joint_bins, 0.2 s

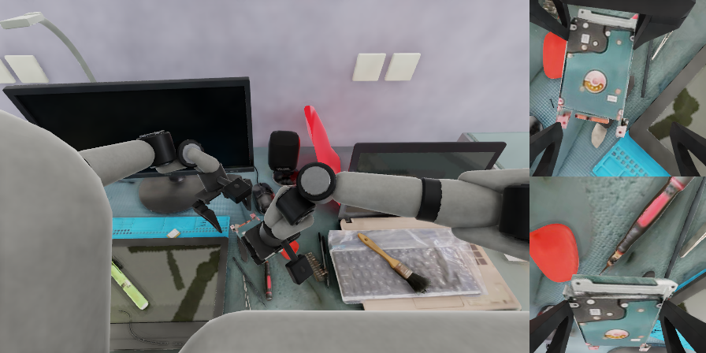R joints -41 26 -71 -106 -83 -49 -56, 378 58 74, 21 16 -97, -60 80 0, 68. L joints -44 46 -56 -83 -4 -28 -79, 435 137 110, -36 -36 -86, -70 71 0, 88. Torso joints 708. Base. Camera 66 61 630, 70 0 -72, 0 -100 0

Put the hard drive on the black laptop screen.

127 124 127 130 123 122 134 77 128 128 128 128 128 128 128 254 128 128 128 128
